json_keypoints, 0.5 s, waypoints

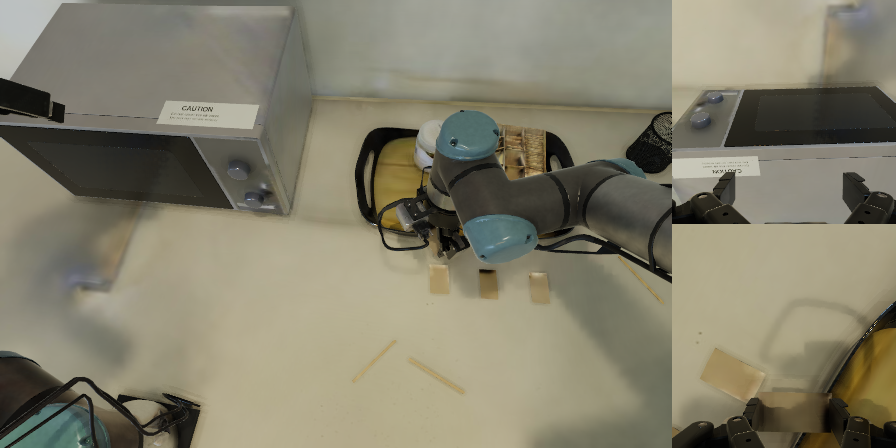R 450 -78 50, -1 -1 -100, 84 54 -1, 60. L 375 466 430, 49 1 -87, 0 100 1, 88. Camera 96 4 778, 44 14 -89, 17 -98 -8
{"right": {"points": [451.7, -77.3, 170.3, 416.4, -99.6, 50.8, 484.2, -56.4, 49.8]}, "left": {"points": [316.0, 465.4, 535.0, 374.6, 520.2, 430.8, 374.6, 412.6, 429.7]}}

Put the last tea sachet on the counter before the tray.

{"right": {"points": [377.0, 0.8, 134.3, 343.1, -1.5, 14.6, 408.8, 2.6, 14.0]}}
